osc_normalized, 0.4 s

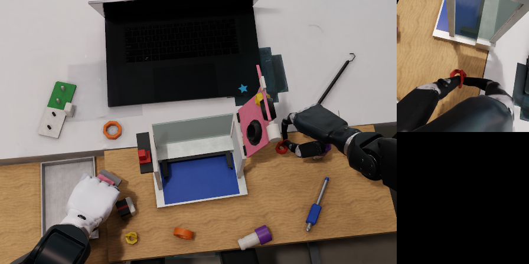R 503 -184 89, -11 57 -81, 94 32 9, 0, tips 10 98 159, 10 127 172, -5 100 117, -19 108 113, -38 117 111. L 371 190 81, 3 8 -100, 85 -53 -1, 22, tips 10 104 158, 11 152 161, 26 112 111, 34 109 111, 57 108 108. Camera 117 6 1117, 37 -1 -93, -3 -100 0

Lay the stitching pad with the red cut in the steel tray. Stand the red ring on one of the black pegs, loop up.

[0.004, -0.002, 0.002, 0.005, 0.000, -0.008, 1.00, 0.000, 0.000, 0.000, 0.000, 0.000, 0.000, 0.000, 0.000, 0.000, 0.000, 0.000, 0.000, 0.000, 0.000, 0.000, 0.128, 0.220, -0.152, -0.016, -0.012, 0.333, 1.00, 0.000, 0.000, 0.000, 0.000, 0.000, 0.000, 0.000, 0.000, 0.000, 0.000, 0.000, 0.000, 0.000, 0.000, 0.000]
